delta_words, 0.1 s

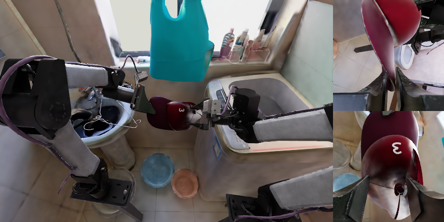R 84 425 371, -96 14 26, 15 -54 83, 60. L -72 412 393, 93 36 -2, 29 -76 -58, 12. Camera 1034, -3 73 69, 100 3 0

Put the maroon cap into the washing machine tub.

R left 6 up 10 away 18 tipaway 4 cw 2 close 1 L right 1 up 3 near 1 tipright 1 close 12
